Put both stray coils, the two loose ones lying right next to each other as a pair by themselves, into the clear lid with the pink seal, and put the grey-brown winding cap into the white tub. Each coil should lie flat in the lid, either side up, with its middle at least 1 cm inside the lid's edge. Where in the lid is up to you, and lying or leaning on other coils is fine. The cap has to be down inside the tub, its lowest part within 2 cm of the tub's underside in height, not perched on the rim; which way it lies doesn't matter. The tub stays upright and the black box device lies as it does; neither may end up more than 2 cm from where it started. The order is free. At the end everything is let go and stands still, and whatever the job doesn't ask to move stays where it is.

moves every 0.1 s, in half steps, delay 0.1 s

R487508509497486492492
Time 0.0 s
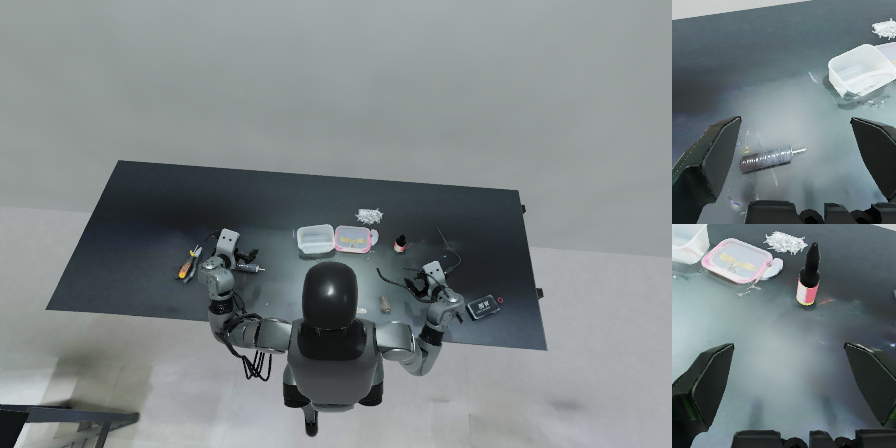C561 R568769353465559573591503541082e562760285 L436757365530561573594495465082e430750304

R473516518497472484492
R464524525496462478488
R464526527496462476492e533478515
R464526527494462474488e538474519
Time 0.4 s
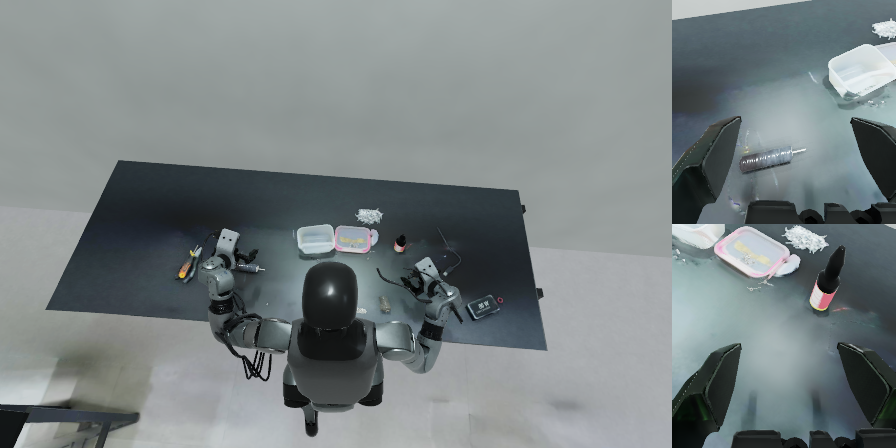C561 R563772356460564566584497555069e564759287 L436757365530561573594495465082e430750304

R460524527494460476491
R458526528494460478488
R462526527496460476492
R468526525496462474488
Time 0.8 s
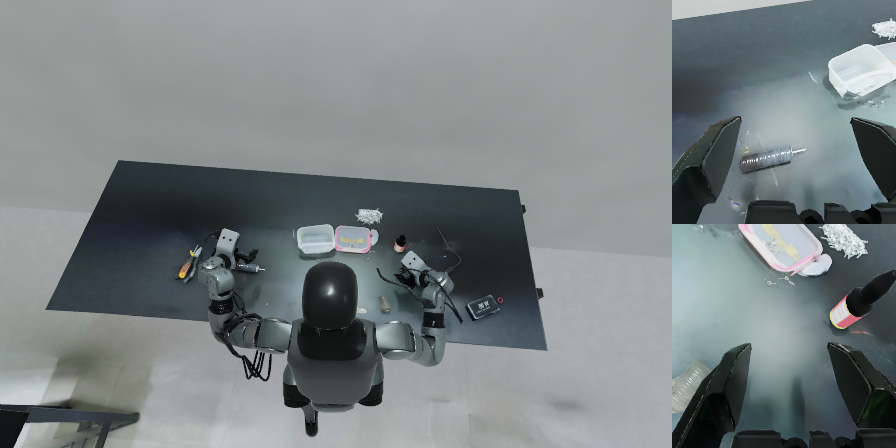C561 R555776360454571553567488574054e569755292 L436757365530561573594495465082e430750304

R468528525496462474491e518476545
R470526525494462474487e516472549
R468526527494460476491
R464526525494460478488
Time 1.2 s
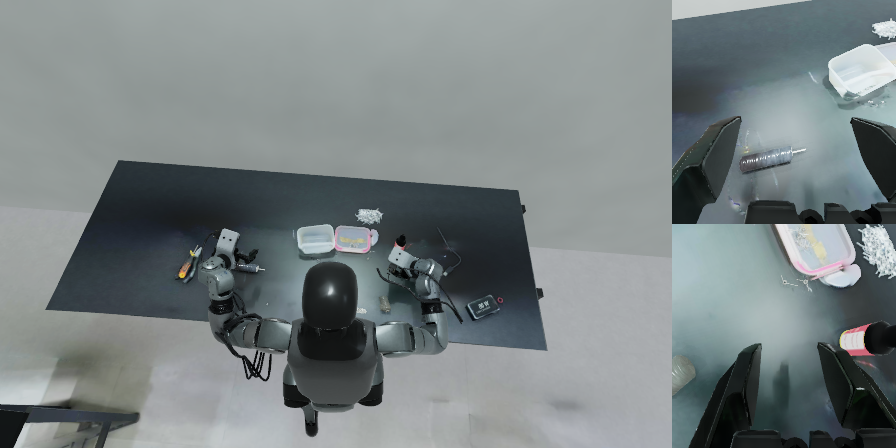C561 R548781364454580540545482588039e571752300 L436757365530561573594495465082e430750304

R468528525494462476492
R472528524496462474488
R474526526496462474491
R472526526496462474489e483476560
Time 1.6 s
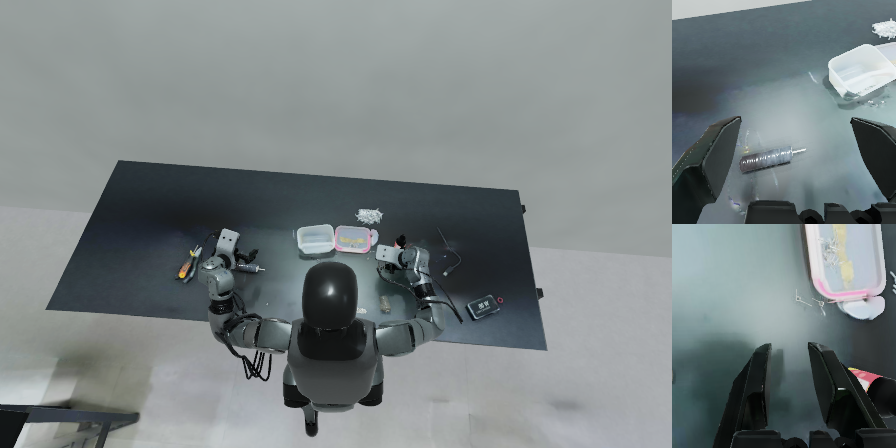C561 R541785368457586526520481596024e569749310 L436757365530561573594495465082e430750304

R472526526496462474493e477474560
R474526522494464476500
R478522520495470482500
R484518519497476484500
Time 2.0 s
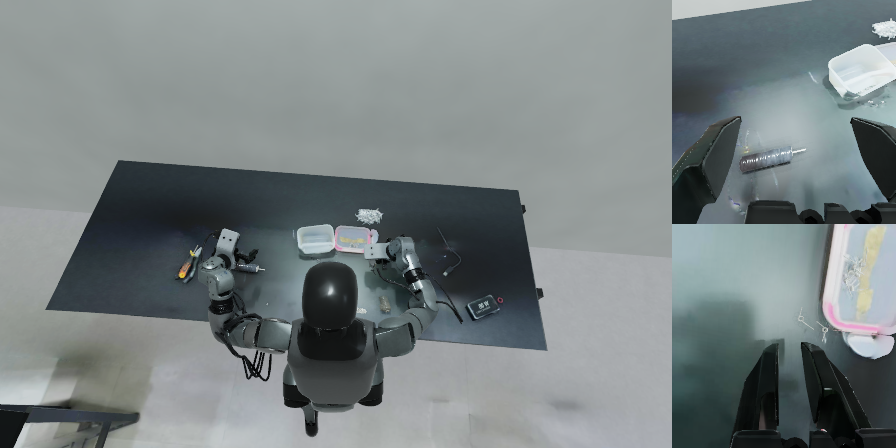C561 R535790371465592514495483598015e565746319 L436757365530561573594495465082e430750304

R493508515499486490500
R493504515501488492500
R493500517503488492500
R490500519503486492500
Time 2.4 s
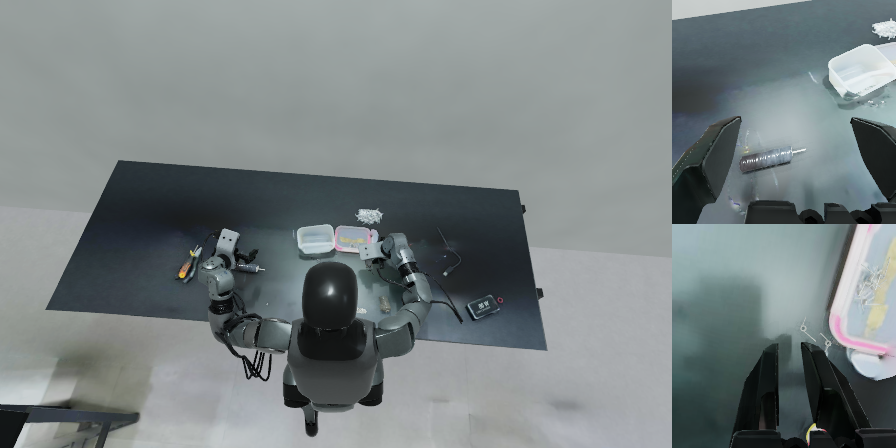C561 R533794372469595508483486598015e560744324 L436757365530561573594495465082e430750304

R492500519501488492500
R489500517501488492500
R489500517501488492500
R495496514504492496500
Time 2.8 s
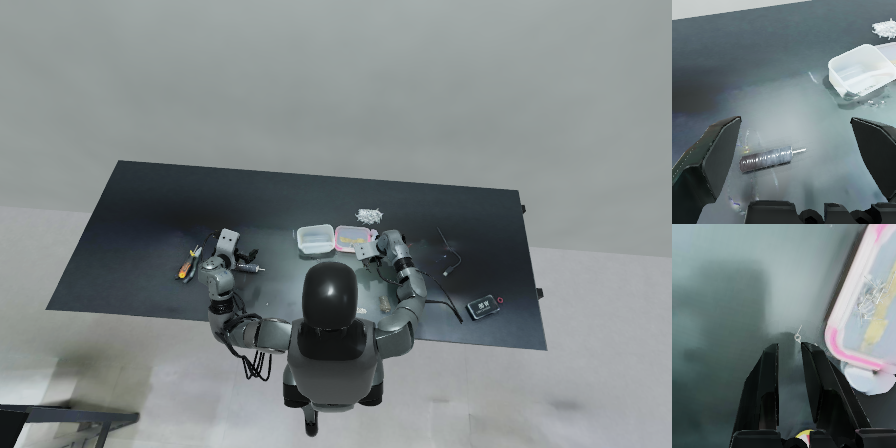C561 R531795373473596505475488596015e557743327 L436757365530561573594495465082e430750304

R497492512
R499490512
R499490512e501486508
R499490512
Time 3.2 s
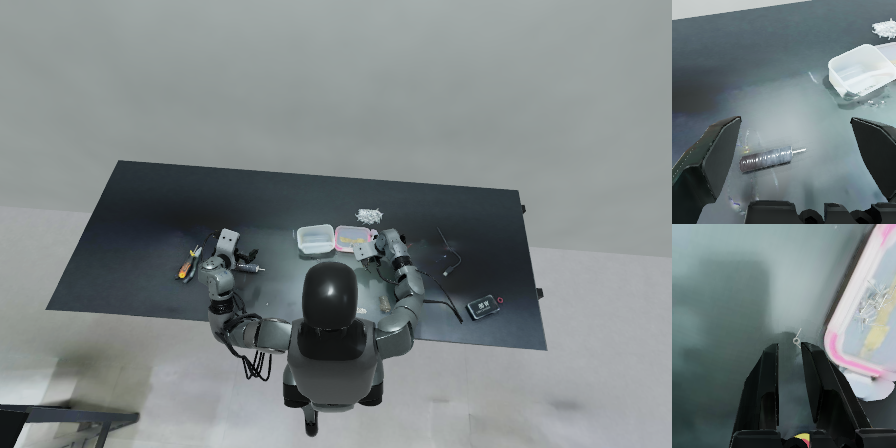C561 R531796373475597505472488595015e556743328 L436757365530561573594495465082e430750304

R499488510
R499492508
R499492508
R498494506
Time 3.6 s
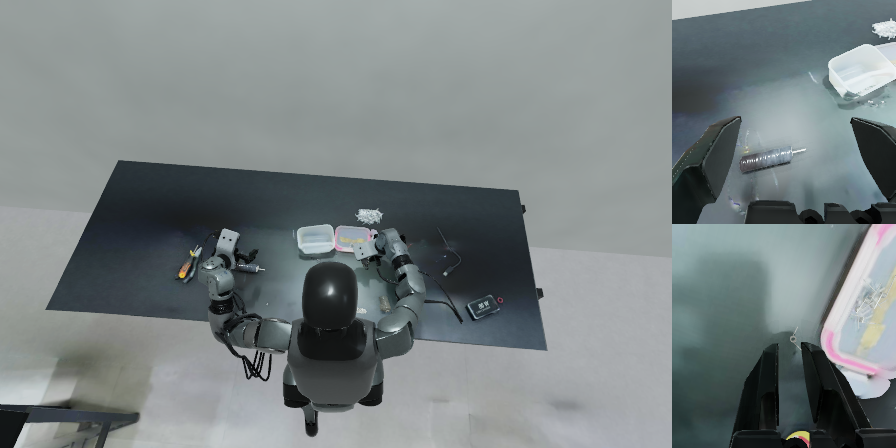C561 R531795374475597505472487595015e556742329 L436757365530561573594495465082e430750304

R500496504
hold
hold
hold
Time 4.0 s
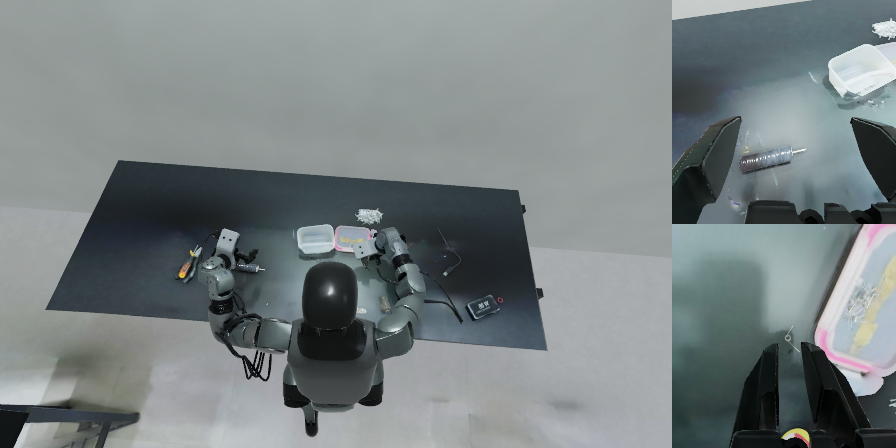C561 R531795375474596506472487595015e556741329 L436757365530561573594495465082e430750304

hold
R500510502
R500518504
R498522502
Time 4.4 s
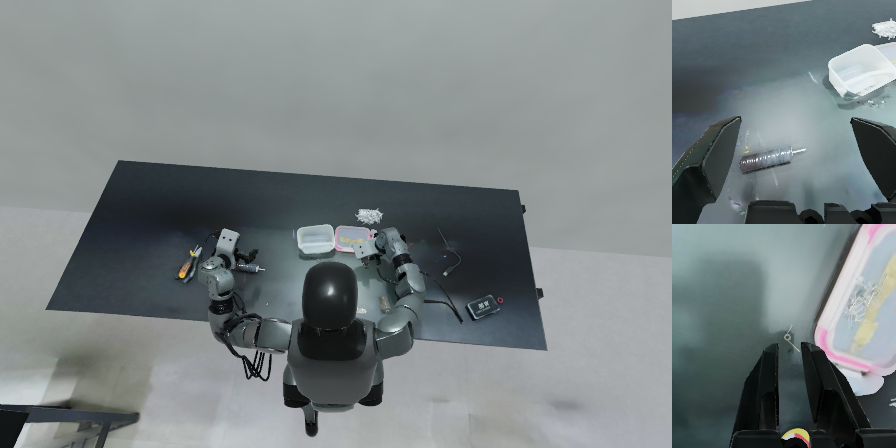C561 R531795375474596507473486595015e555741329 L436757365530561573594495465082e430750304

R500520502
R500516500
R500516498
R498518498
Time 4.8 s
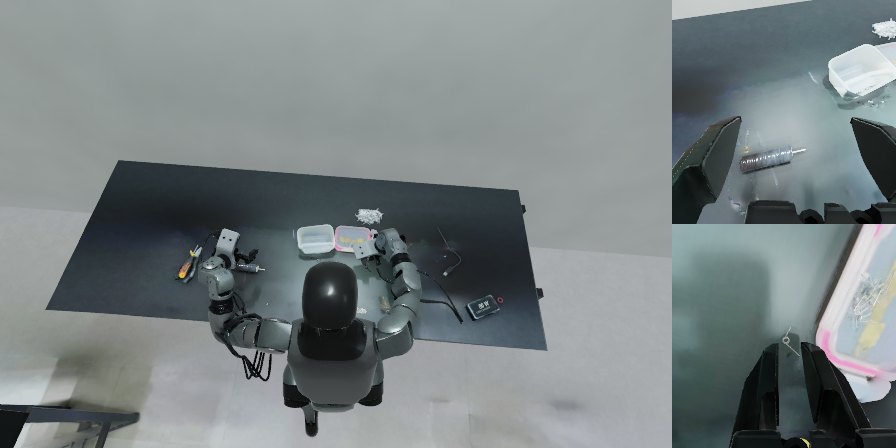C561 R531798376474596507474486595015e553741330 L436757365530561573594495465082e430750304

R498518498
R500514496
R502508496
R500506496
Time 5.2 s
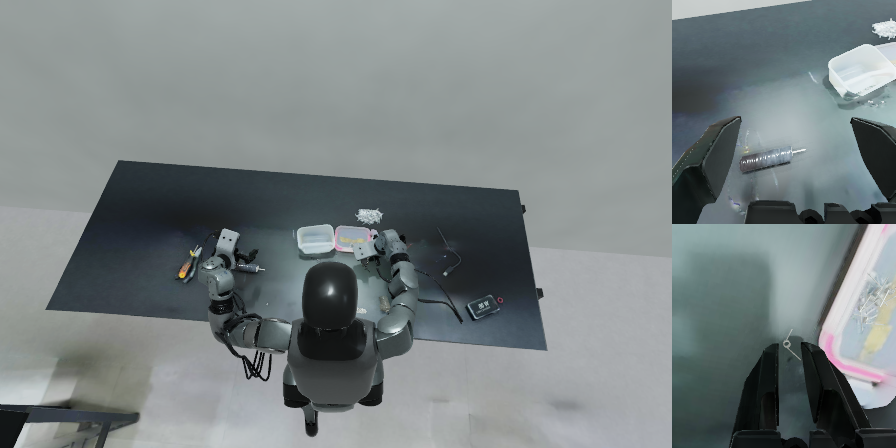C561 R531800376474596507473486595015e551741331 L436757365530561573594495465082e430750304

R500506496
R500506496
R500506494
R500506494
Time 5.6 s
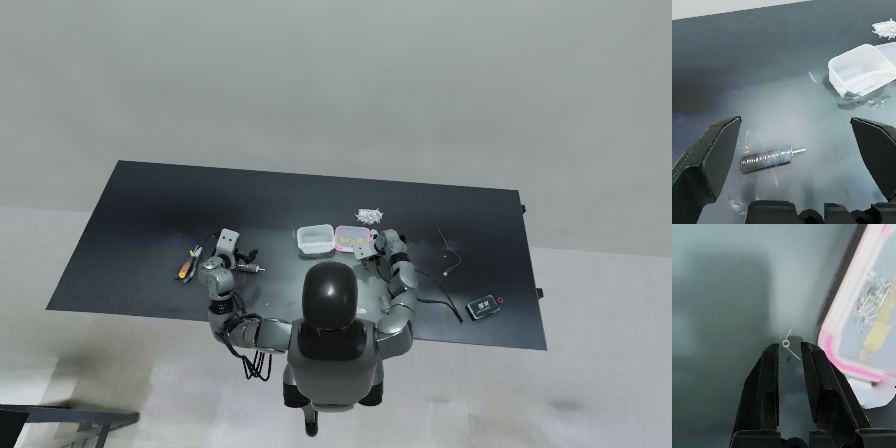C561 R531800376474596507473486595015e551741331 L436757365530561573594495465082e430750304

R498504496
R500506496
R502506494
R500504496
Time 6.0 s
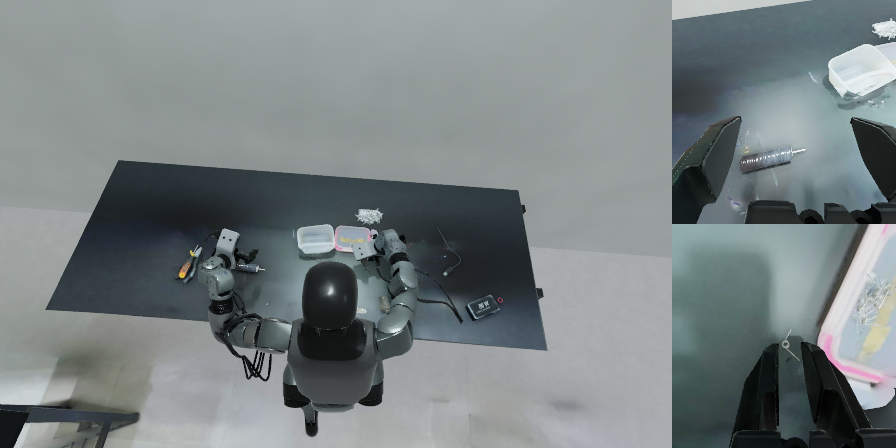C561 R531800376474596507472486595015e551741331 L436757365530561573594495465082e430750304

R500504496
R502504496
R500504496
R499506492498496498500
R497506490498490498500
R497506490498492500485
